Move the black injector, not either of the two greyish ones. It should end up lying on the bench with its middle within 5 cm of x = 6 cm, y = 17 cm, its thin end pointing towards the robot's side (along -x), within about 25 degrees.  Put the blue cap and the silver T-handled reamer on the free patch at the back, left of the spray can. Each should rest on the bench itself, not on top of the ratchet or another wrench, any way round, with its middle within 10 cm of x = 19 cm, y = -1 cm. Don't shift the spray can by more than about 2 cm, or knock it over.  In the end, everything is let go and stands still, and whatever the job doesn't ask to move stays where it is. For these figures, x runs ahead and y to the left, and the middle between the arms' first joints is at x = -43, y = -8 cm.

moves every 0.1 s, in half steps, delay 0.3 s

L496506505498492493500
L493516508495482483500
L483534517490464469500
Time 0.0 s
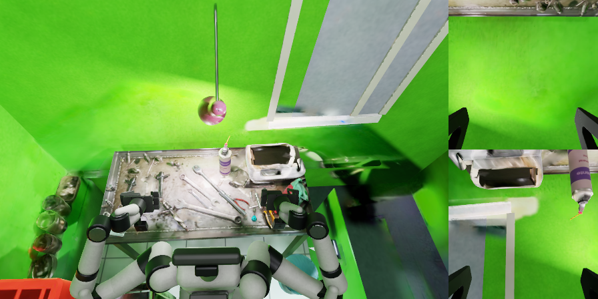C556 R548733362498560580400497500089e585752272 L421735360498561579400501497089e386753268

L475550523486450455500
L472558524483442447500e516526480
L470558525483438447500e510518484
L472554526485438446500
L472554526485440448500
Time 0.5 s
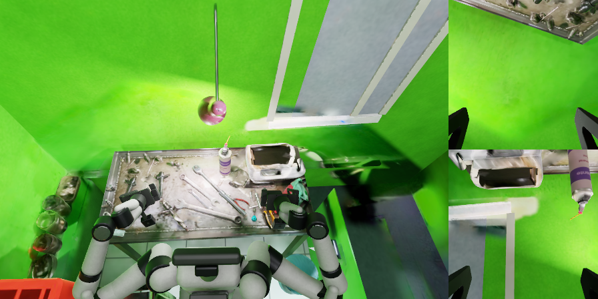C556 R548733362498560580400497500089e585752272 L416742365492568573412530462089e387754266

L478558526483444447500
L482558527483444447500
L482558527483442447500
L483556530483444447500
L483552530485444446500
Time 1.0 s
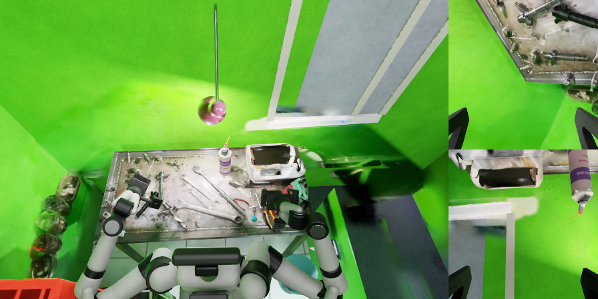C556 R548733362498560580400497500089e585752272 L408752372490579561463554424089e386753264

L480548531487442447500
L480544533487442448500
L480544533485442448500
L480540533486444450500
L480536533490444452500
